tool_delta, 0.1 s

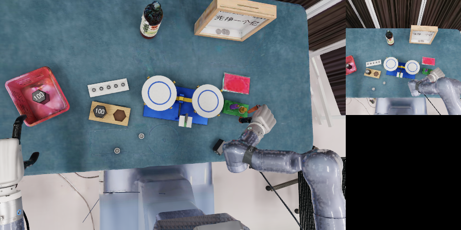R 502 822 48, -23 94 26, 82 4 57, 33, tips -14 95 124, -27 128 139, -29 76 89, -43 78 74, -58 79 61. L -208 696 -25, 38 79 49, -13 -48 87, 104, tips 11 65 141, 23 160 143, 23 80 76, 40 82 68, 57 81 60. Camera 894, 25 97 5, 97 -25 0

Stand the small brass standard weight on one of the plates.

R498511506496507505506t500500500i500499500
